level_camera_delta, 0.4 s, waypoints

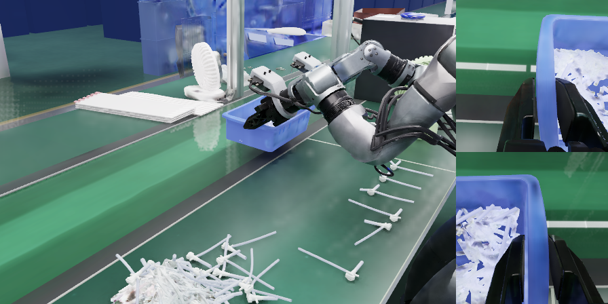R 155 325 1086, -66 59 47, 58 1 81, 18. L 47 324 922, -65 59 47, 58 -1 82, 17. Camera 420, 0 39 92, 100 0 0

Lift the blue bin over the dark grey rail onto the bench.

R521497481499499501482 L523496485502500501483
